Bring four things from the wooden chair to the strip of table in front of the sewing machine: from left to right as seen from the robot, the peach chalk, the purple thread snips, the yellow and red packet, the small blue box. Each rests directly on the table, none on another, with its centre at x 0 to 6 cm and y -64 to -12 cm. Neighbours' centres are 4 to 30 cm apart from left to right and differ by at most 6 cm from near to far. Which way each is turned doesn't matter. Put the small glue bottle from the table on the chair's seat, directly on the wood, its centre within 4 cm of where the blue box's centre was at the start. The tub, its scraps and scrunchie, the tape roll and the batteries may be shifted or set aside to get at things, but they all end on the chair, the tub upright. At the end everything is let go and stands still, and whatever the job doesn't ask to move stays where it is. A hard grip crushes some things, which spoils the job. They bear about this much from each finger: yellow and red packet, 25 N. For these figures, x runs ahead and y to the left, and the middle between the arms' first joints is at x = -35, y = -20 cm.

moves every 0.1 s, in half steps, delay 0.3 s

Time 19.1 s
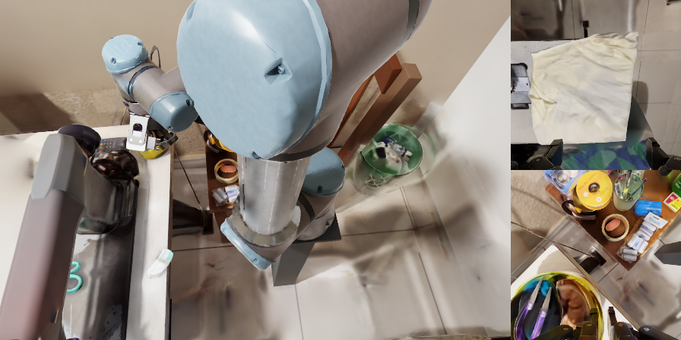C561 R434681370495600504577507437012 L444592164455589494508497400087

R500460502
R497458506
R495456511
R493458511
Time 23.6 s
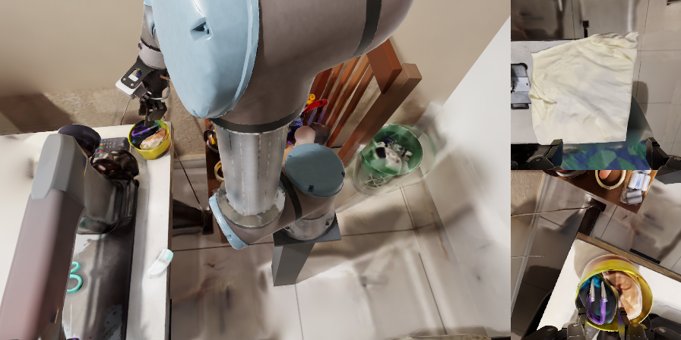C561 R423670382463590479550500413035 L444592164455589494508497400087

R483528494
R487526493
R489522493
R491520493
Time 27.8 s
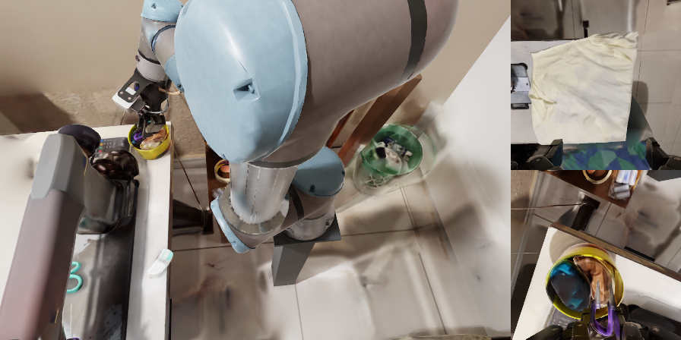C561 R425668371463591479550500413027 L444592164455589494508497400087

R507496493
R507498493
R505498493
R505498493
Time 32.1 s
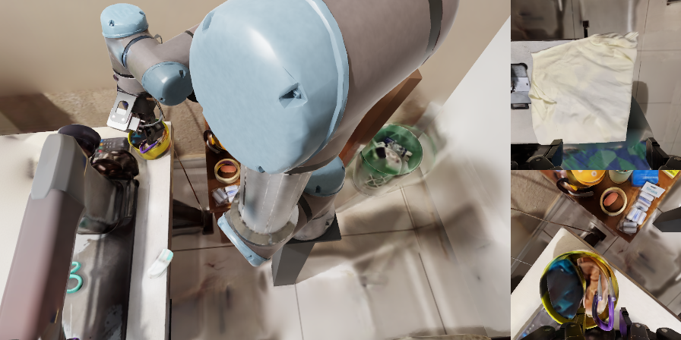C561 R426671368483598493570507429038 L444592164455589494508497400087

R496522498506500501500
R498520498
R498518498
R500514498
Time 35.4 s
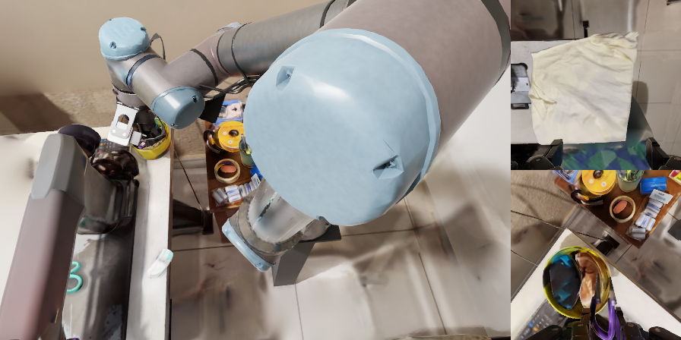C561 R428667364480598505569518430028 L444592164455589494508497400087

R507492489
R505494489
R505494489
R505494491
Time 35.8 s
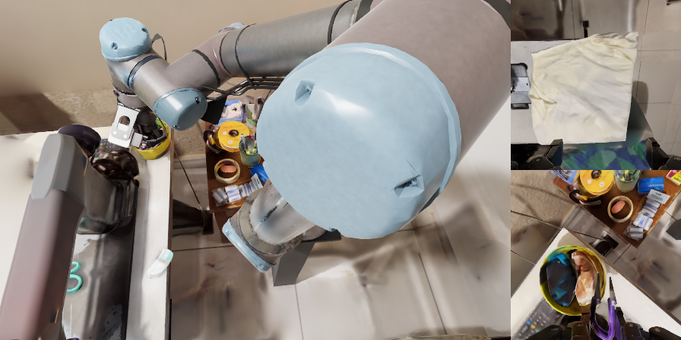C561 R429666363480598505569518430028 L444592164455589494508497400087

R505494491
R503494492
R503494494
R503494494
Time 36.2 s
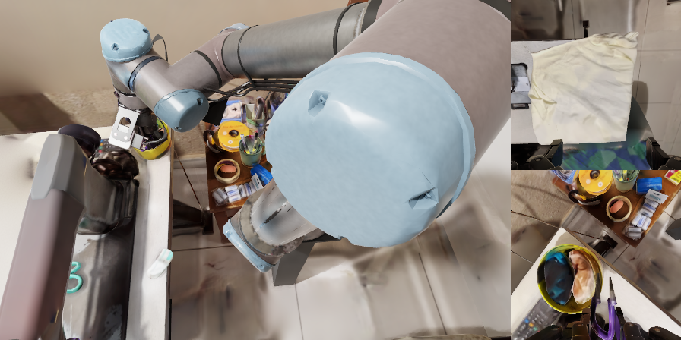C561 R430665362480598505569518430028 L444592164455589494508497400087

R503494494
R503496494
R503496494
R503496494
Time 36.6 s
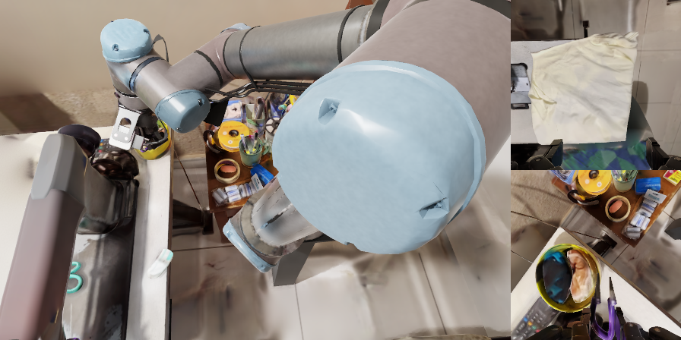C561 R430665361480598505569518430028 L444592164455589494508497400087

R503496494
R503494494
R503496494
R502496496
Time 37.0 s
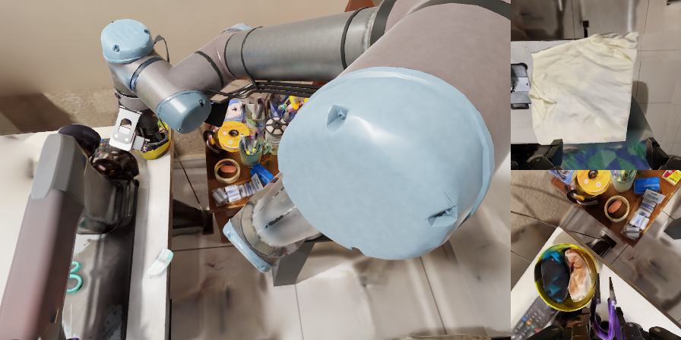C561 R431665360480598505569518430028 L444592164455589494508497400087

R502498498
R500498498
hold
hold
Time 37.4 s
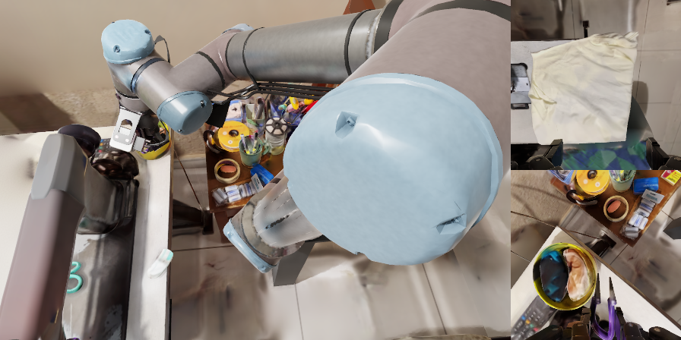C561 R431664359480598505569518430028 L444592164455589494508497400087

R497500488500498500490
R490506461500488498490
R481516416498472496490
R475528362495454492490
R475540310493436489490
R487550266493422487490
R505556234492412485490
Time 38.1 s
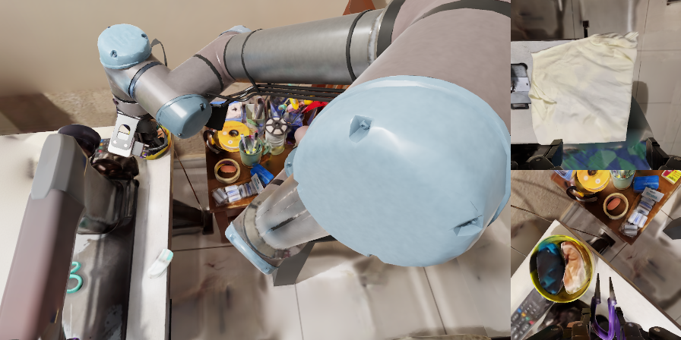C561 R430665355480598504572517433028 L444592164455589494508497400087

R513544287495430487490
R535546281495426487490
R553546283496424484490
R572548277496422484490
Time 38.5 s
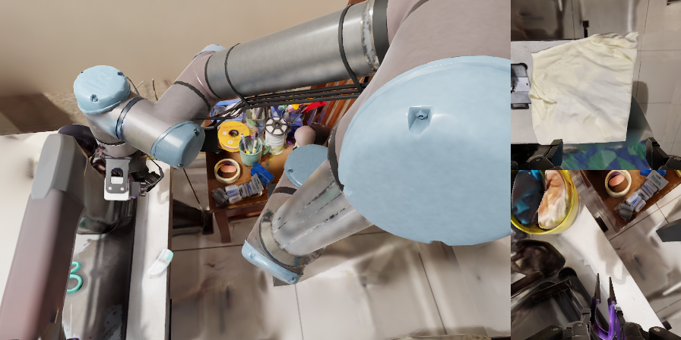C561 R427670329485599496590511457028 L444592164455589494508497400087

R584546288498424484490
R585540318498432486490
R572530363499448490490
R551520412499466494490
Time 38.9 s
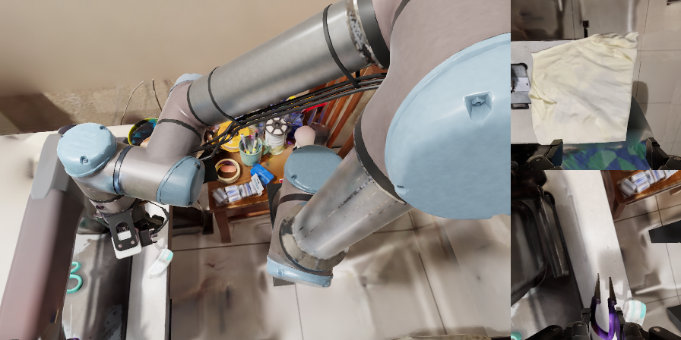C561 R433675303494599491599505487028 L444592164455589494508497400087

R533512448500480496490
R517508474500490498490
R509504487
R503504494
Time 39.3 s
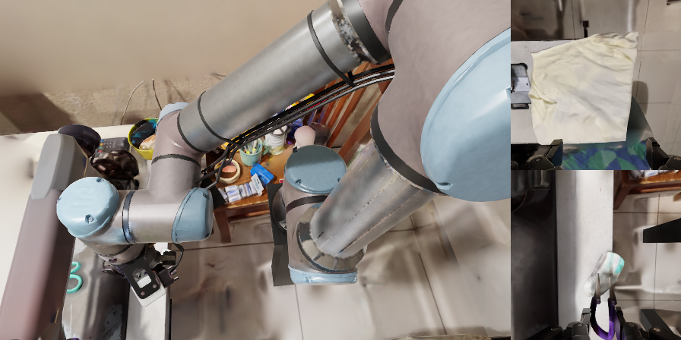C561 R441679285500599490599501510028 L444592164455589494508497400087

R502502498
hold
hold
hold
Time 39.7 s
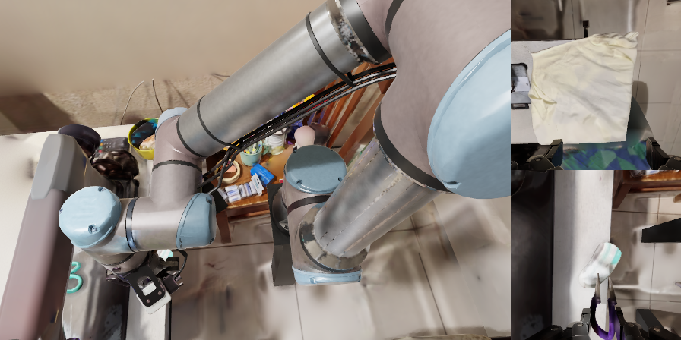C561 R443680282501599490599500513028 L444592164455589494508497400087

R495504490
R490510481
R485514471
R480516464
R478516460
R478516460
R480514464
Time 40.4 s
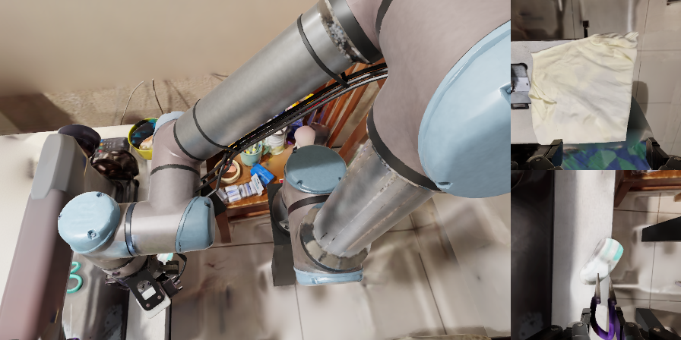C561 R442681280502599490599500513028 L444592164455589494508497400087

R482516466
R482516464
R480518464
R480520462
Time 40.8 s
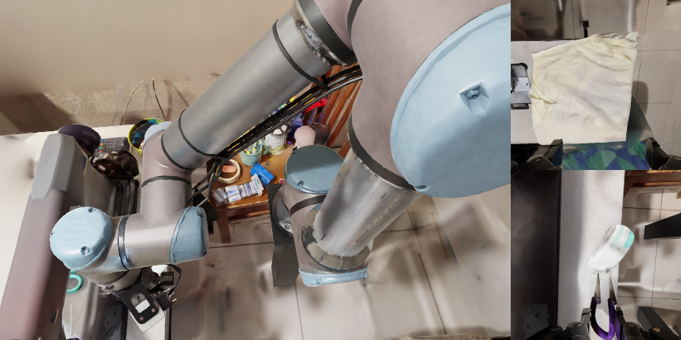C561 R440683276502599490599500513028 L444592164455589494508497400087

R483516470
R485518471
R487518475
R490516481
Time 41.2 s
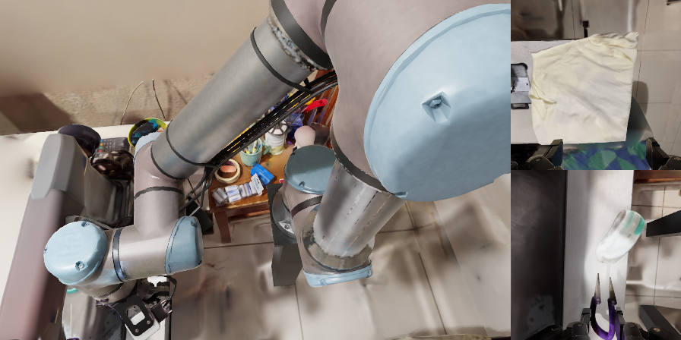C561 R438686272502599490599500513028 L444592164455589494508497400087

R492514485
R493514491
R495514494
R496514496
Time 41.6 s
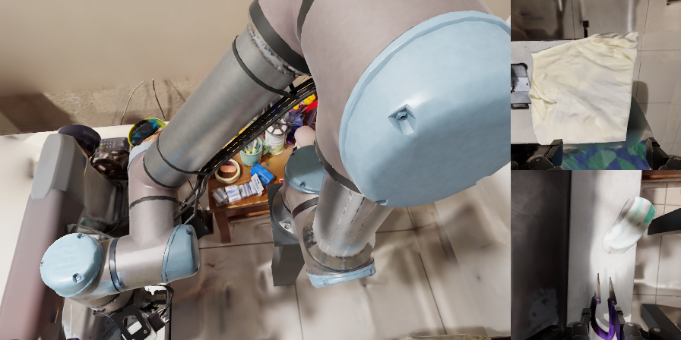C561 R437688269502599490599500513028 L444592164455589494508497400087

R498514496
R500512498
R500510498
R500506500
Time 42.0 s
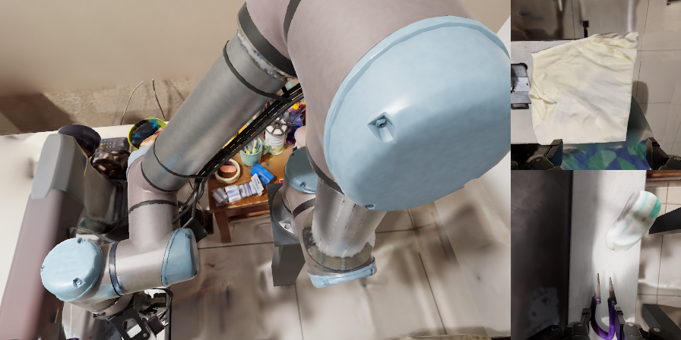C561 R436690268501599490599500513028 L444592164455589494508497400087

R500504500500500500514
R502502500500500500511
R502502500500500498511
R502502502500500498511
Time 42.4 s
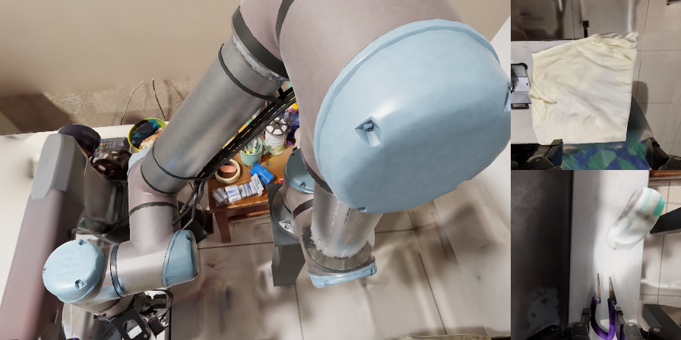C561 R436691267501599490599500513028 L444592164455589494508497400087

R502502500500500498509
hold
hold
hold
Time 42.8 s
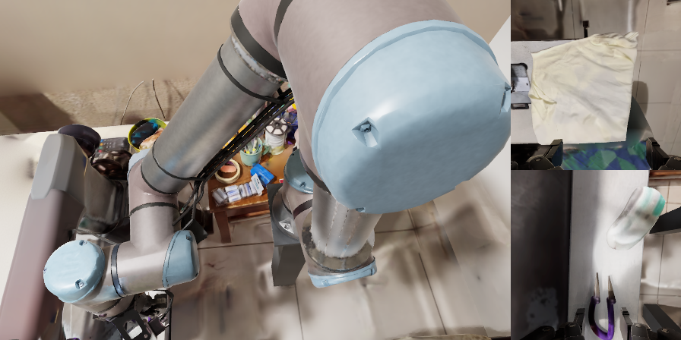C561 R436691267501599490599500513039 L444592164455589494508497400087

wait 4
R500488502
R500476502
R500464500
R500456500
R500452500
R500462500
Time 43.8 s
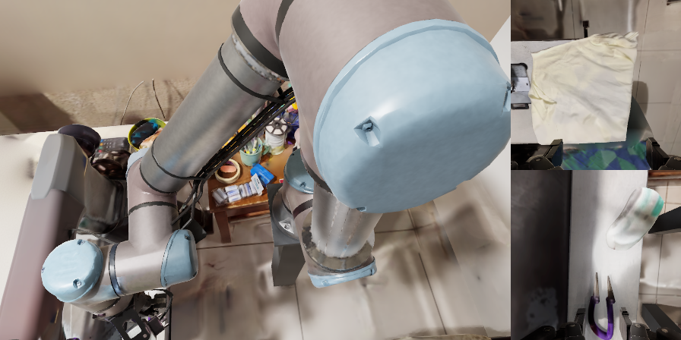C561 R436691267502599490599499513039 L444592164455589494508497400087

R500472500
R500484500
R500492500
R500496500
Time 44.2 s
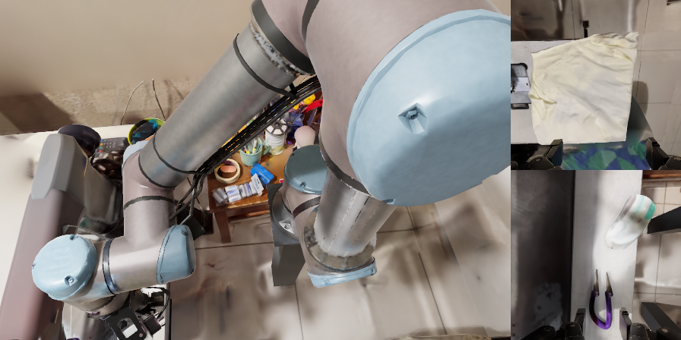C561 R436685267502599490599499513039 L444592164455589494508497400087

hold
hold
hold
hold
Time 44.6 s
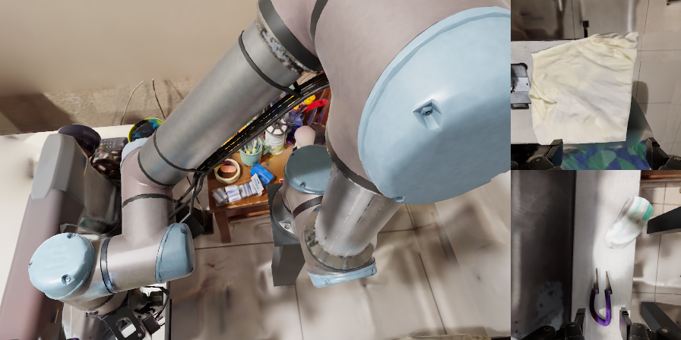C561 R436684267502599490599499513039 L444592164455589494508497400087

hold
R499498510500504500500
R496492537500512500500
R493484579502528500500
R496476627504546500500
R503470673504564500500
R517468709506582499500
R537468733506594499500
R561474743506606497500
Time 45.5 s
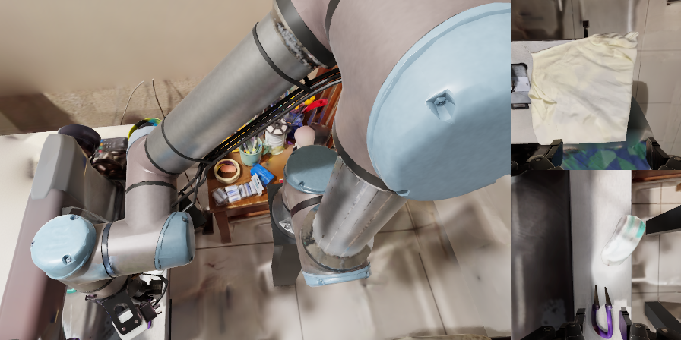C561 R435682276500599490600500503039 L444592164455589494508497400087

R584482738506612497500
R605492724506614497500
R618502700506614497500
R623512672504610496500
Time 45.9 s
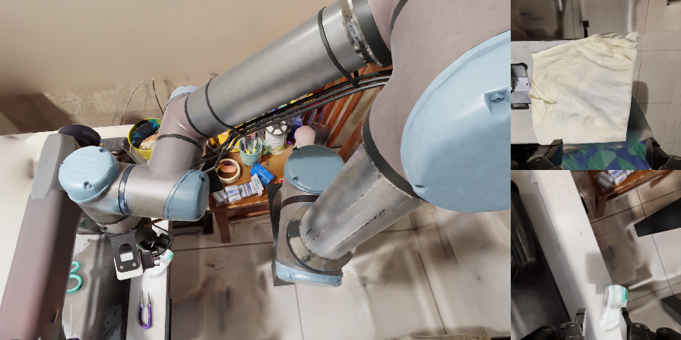C561 R438677303497600493594500467039 L444592164455589494508497400087

R620518642504602496500
R611522613504590496500
R594524584502574498500
R569520557502554498500
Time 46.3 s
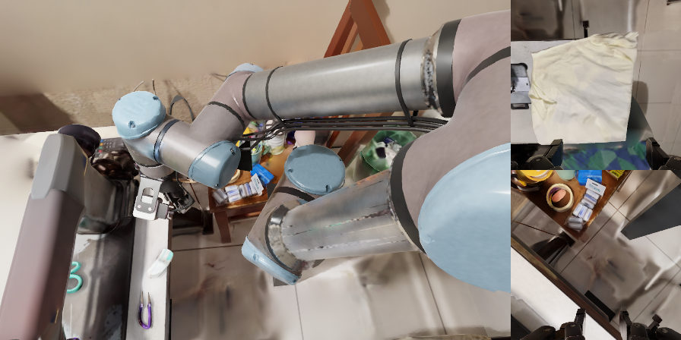C561 R451676328496600497569501427039 L444592164455589494508497400087

R546516533500536498500
R526510517500520498500
R515506506500510498500
R508504503
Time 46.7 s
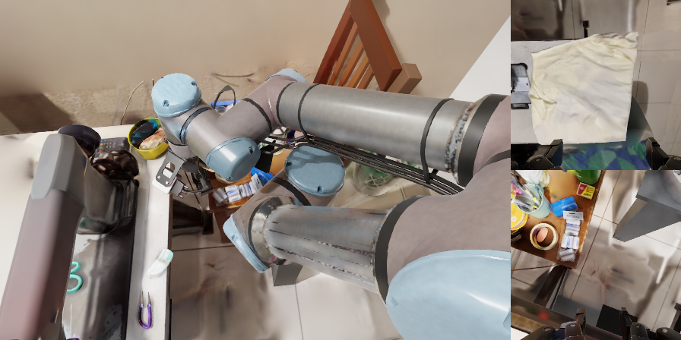C561 R462679340496600499542501409039 L444592164455589494508497400087

R504504500
R504502500
hold
hold
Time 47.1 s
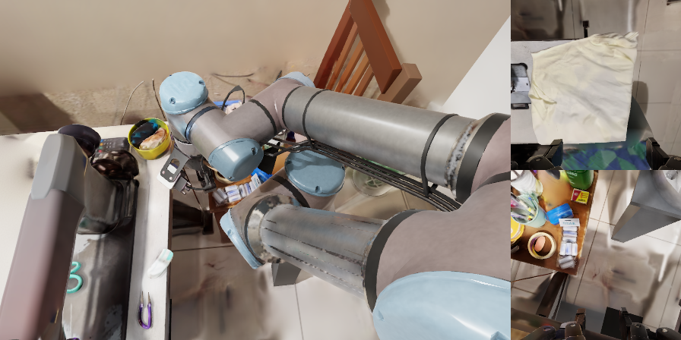C561 R464679342497600500536501407039 L444592164455589494508497400087

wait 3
R498502502500502502500
R495506513500506502500
R491512527500512500500
R485520548500518500500
R483530566502526500500
R481540587502532500500
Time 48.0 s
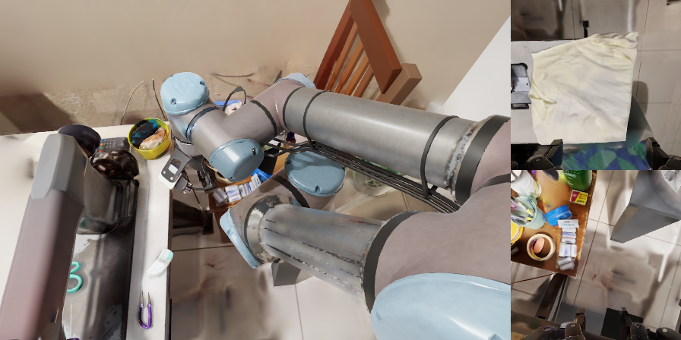C561 R465680342497600500535501406039 L444592164455589494508497400087

R483550604502540500500
R489564620502546498500
R496578631502552498500
R505590640502556498500
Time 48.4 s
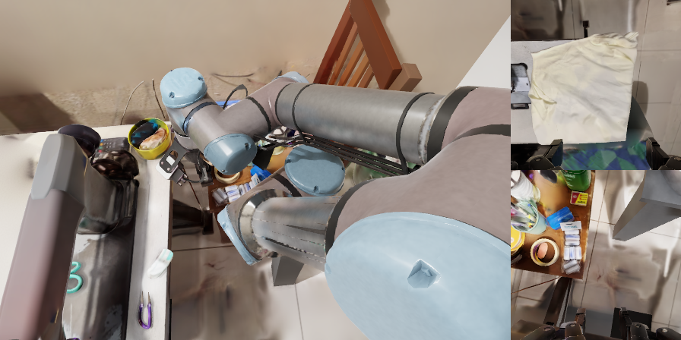C561 R463683349497600500526501403039 L444592164455589494508497400087

R518602645504560498500
R532614643504564498500
R545626638504568498500
R558634628504570498500
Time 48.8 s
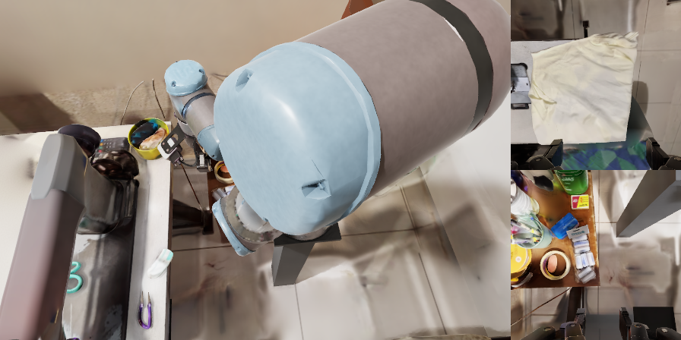C561 R462692364498600501505501400039 L444592164455589494508497400087

R571640615504570498500
R581644600504570498500
R589644583504570498500
R595642564504568498500
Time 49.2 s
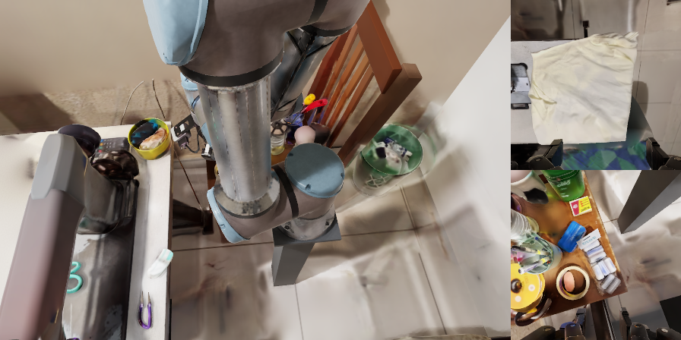C561 R466705379500600503481502402039 L444592164455589494508497400087

R596636546504566498500
R596628530502562498500
R590618514502560498500
R585608503502556498500
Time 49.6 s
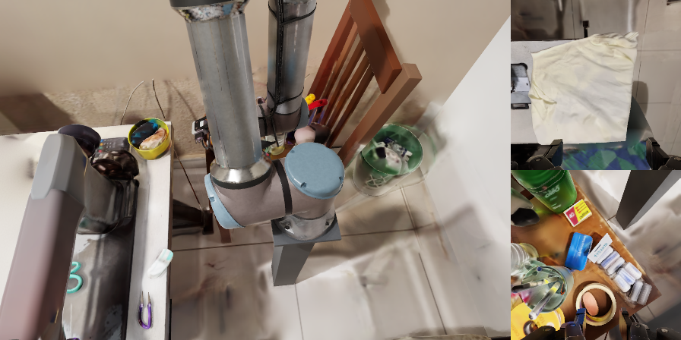C561 R477724391502600504451504413039 L444592164455589494508497400087

R576596492502550498500
R565582487502544498500
R555568484502536498500
R543552485502530498500
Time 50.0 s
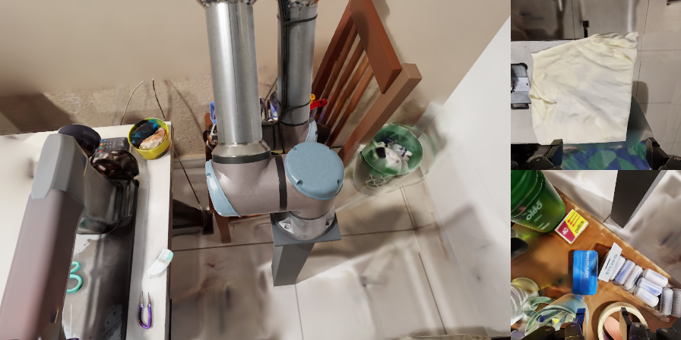C561 R488738394504600504431505428039 L444592164455589494508497400087

R531538489502522500500
R519524492502514500500
R512514497502508500500
R506508499
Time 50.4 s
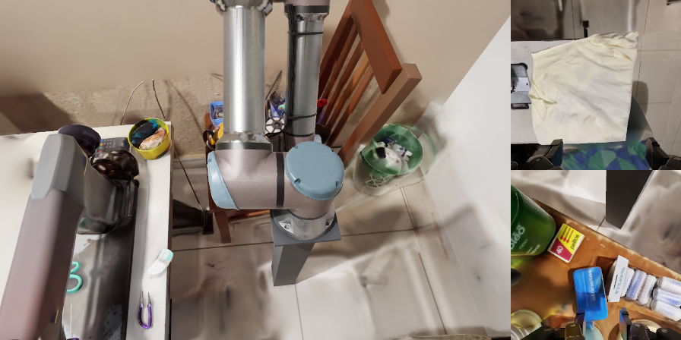C561 R495747392505600503420506441039 L444592164455589494508497400087

R502504500
hold
hold
hold
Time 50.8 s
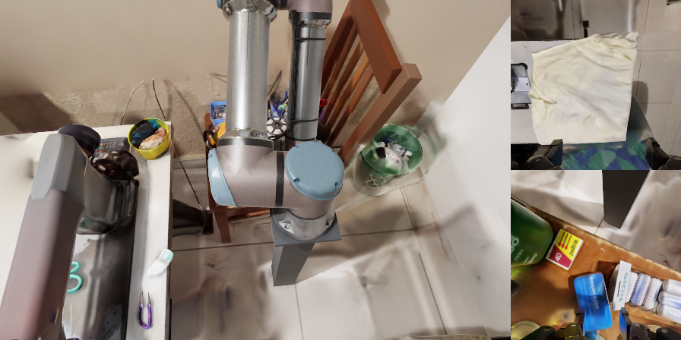C561 R497749391506600504417507444039 L444592164455589494508497400087

hold
hold
hold
R499508510500500504522
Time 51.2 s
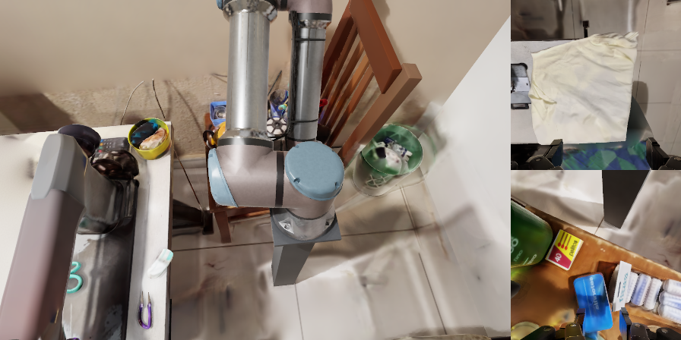C561 R497749391506600504417507445039 L444592164455589494508497400087

R498516516501500508522
R499526524501500512522
R499526524501498512522
R499530524501498512511
R498534522503498512500
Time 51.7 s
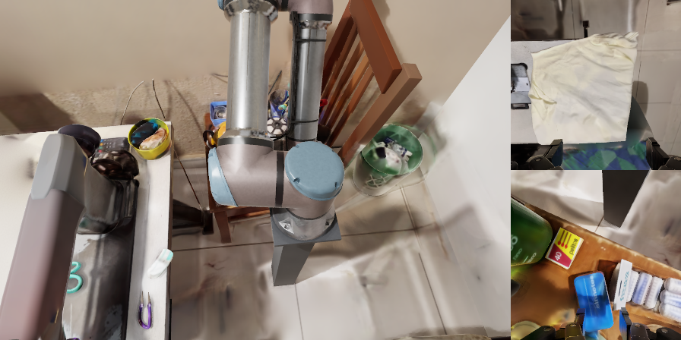C561 R497750392505600504417506445044 L444592164455589494508497400087

R498538522503500512500
R498532518503500510500
R500534514501500506500
R499538510
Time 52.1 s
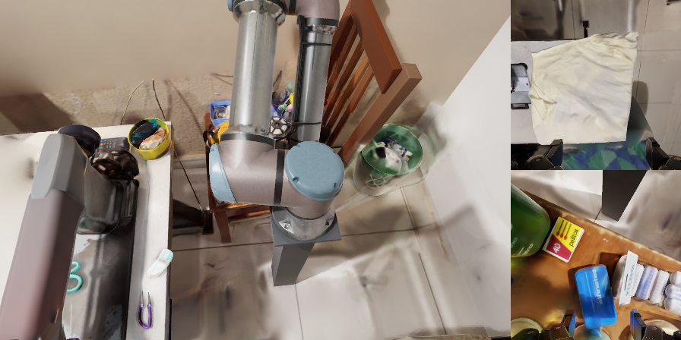C561 R497754395500600505417502444061 L444592164455589494508497400087

R499542508
R501536506
R500530504
R500524502
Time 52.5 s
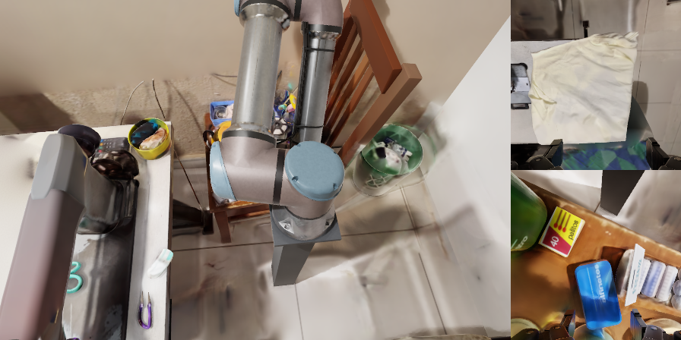C561 R497758397497600506417500444061 L444592164455589494508497400087

R500520502
R500518500
R500516500
R500514500
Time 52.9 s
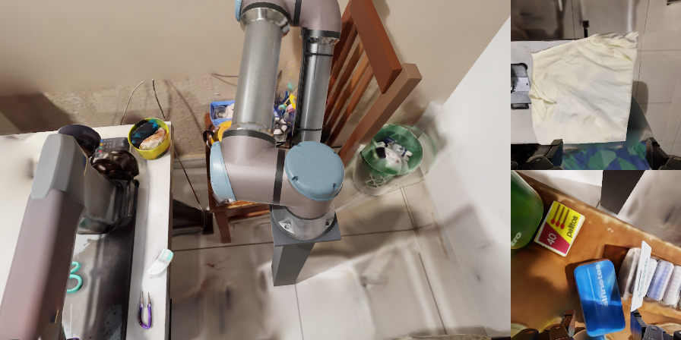C561 R497762397497600505417500444061 L444592164455589494508497400087

R500510500
R500506500
R500504500500500502460
R500502500500500502460
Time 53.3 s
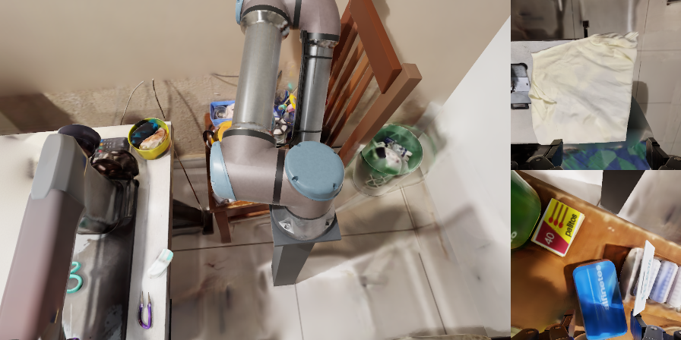C561 R497764397497600505417500444061 L444592164455589494508497400087

R500500500500500502460
hold
R500500500500500500460
R500500500500500500460
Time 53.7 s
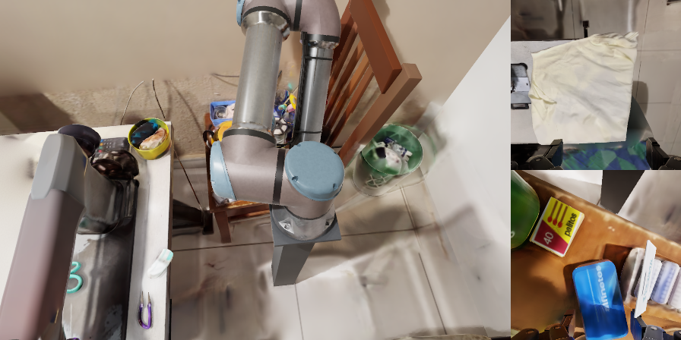C561 R497765397496600505417500444055 L444592164455589494508497400087

R500500500500500500460
R500500500500500500460
hold
hold
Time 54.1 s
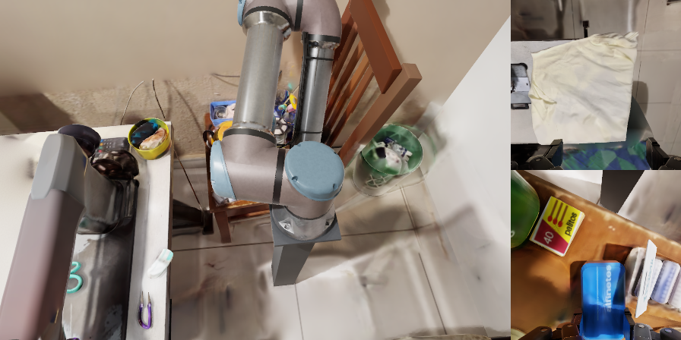C561 R497765397496600506417500444044 L444592164455589494508497400087

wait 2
R502490500
R504478500
R508466499
R508458499
R510454499
R510452499
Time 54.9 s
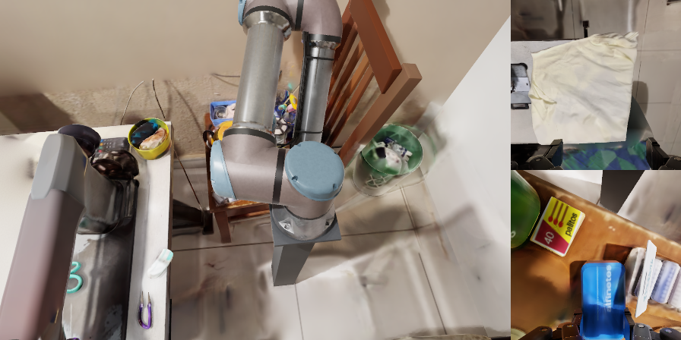C561 R497765397496600506417500444043 L444592164455589494508497400087

R510450497
R510450497
R508460497
R508460497
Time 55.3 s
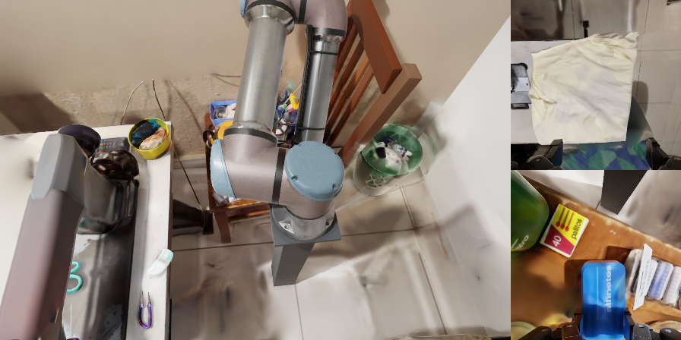C561 R498759397496600506417500444043 L444592164455589494508497400087

R506460495
R505456493
R505454491
R505452491
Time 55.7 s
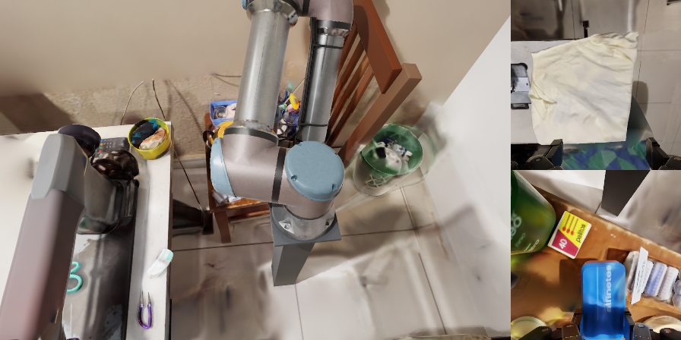C561 R499754397496600506417500444043 L444592164455589494508497400087

R503458492
R501458490
R501458488
R498456486
